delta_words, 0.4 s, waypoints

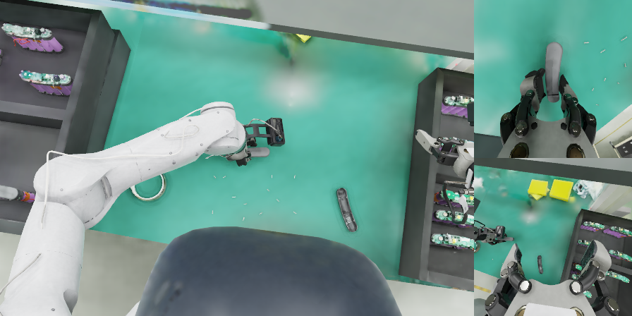R 402 699 214, -9 59 80, 100 4 9, 121. L 26 1021 244, 26 96 3, 13 -1 -99, 25. Camera 1068, 0 98 22, 100 0 0

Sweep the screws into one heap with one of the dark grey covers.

R right 0 tipaway 0 L right 62 down 10 near 15 cw 4 close 25
